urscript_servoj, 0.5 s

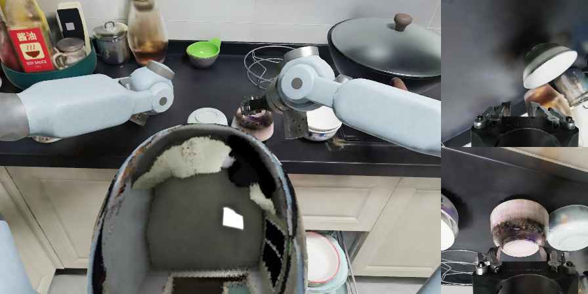R joints -108 -48 94 102 -32 31 -43, 619 -93 90, 67 21 -71, -28 96 1, 65. L joints 116 59 -86 -87 61 -26 44, 761 175 74, 87 11 -48, 13 88 45, 31. Camera -93 -10 631, 73 0 -69, 3 -100 2
servoj([-1.8873, -0.8454, 1.6407, 1.7772, -0.5612, 0.5462, -0.7419]) # right
rq_move(94) # right
servoj([2.0256, 1.0347, -1.4965, -1.5206, 1.0719, -0.4570, 0.7721]) # left
rq_move(179) # left

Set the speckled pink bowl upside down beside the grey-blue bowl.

servoj([-1.8873, -0.8454, 1.6405, 1.7769, -0.5612, 0.5451, -0.7417]) # right
rq_move(195) # right
servoj([2.0291, 1.0299, -1.4912, -1.5166, 1.0753, -0.4536, 0.7747]) # left
rq_move(178) # left
